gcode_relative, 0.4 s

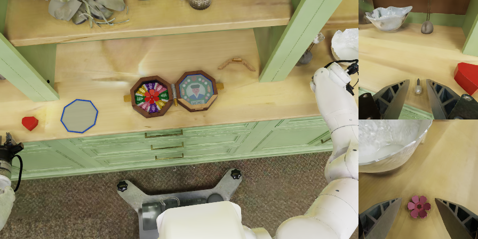R 546 -661 218, 31 -62 -72, -90 -44 0, 56. L 459 647 218, 85 24 -47, 28 -96 0, 26. Camera 89 35 1233, 34 -4 -94, -11 -99 0

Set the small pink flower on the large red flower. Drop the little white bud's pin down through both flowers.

T1 G91 G1 X-0.5 Y0.9 Z-8.8 A-0.8 B-0.6 C-0.8 S52.8
T2 G91 G1 X2.9 Y-0.2 Z-7.7 A0.1 B0.0 C0.1 S25.2
